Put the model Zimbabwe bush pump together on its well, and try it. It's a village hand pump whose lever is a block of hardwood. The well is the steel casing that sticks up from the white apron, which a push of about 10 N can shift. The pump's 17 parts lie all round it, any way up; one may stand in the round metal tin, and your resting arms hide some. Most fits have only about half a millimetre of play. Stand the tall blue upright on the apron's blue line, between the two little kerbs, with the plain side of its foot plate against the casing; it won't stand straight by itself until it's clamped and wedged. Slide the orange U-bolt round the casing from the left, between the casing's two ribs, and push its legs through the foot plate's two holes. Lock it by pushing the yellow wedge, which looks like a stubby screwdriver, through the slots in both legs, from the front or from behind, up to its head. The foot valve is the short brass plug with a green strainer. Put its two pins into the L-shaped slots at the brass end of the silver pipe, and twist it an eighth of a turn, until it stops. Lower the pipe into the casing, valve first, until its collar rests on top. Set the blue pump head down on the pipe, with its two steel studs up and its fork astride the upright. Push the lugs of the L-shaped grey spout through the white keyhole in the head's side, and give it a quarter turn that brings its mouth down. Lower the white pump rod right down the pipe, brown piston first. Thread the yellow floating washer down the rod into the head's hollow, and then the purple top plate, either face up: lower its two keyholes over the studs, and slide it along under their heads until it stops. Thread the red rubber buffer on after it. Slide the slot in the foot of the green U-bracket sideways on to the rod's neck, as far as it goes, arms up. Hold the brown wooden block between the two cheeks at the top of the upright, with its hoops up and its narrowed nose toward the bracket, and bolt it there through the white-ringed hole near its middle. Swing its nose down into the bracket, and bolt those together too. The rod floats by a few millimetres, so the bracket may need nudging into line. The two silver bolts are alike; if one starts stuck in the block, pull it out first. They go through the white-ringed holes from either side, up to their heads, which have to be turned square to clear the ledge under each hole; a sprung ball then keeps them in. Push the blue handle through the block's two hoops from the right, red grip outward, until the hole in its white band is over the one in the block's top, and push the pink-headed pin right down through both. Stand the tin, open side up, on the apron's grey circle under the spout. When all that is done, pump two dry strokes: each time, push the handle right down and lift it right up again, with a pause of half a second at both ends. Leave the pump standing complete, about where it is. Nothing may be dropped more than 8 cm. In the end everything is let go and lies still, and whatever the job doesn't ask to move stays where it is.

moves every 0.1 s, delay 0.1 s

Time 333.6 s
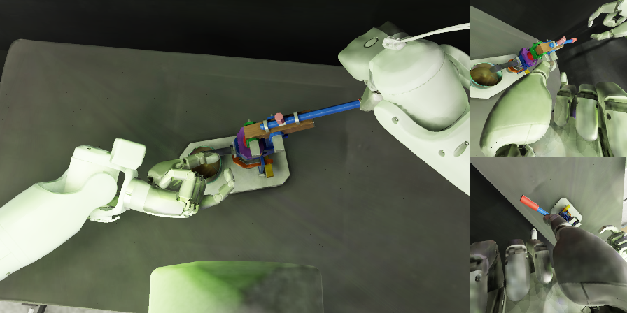C573 R550676330526596505511502401029e599610245 L493701306578500562562484423023e388673241

hold
hold
hold
hold
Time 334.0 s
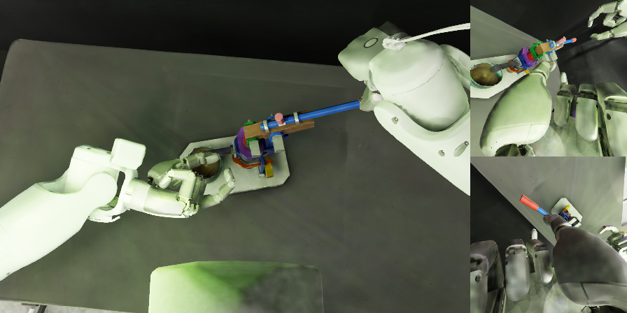C573 R550676330526596505511502401029e599610245 L493701306578500562562484423023e388673241

hold
hold
hold
hold
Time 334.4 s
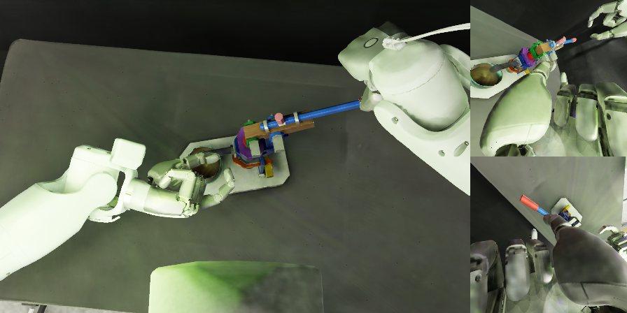C573 R550676330526596505511502401029e599610245 L493701306578500562562484423023e388673241

done
